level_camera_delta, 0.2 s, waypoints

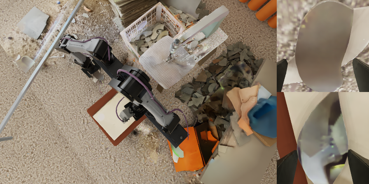R 1 928 62, -20 95 -25, -65 6 76, 66. L -389 1236 405, -9 99 11, 73 -1 69, 87. Camera 747, 0 98 18, 100 0 0

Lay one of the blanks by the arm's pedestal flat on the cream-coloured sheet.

R500500500500500500512 L500500500500500500460
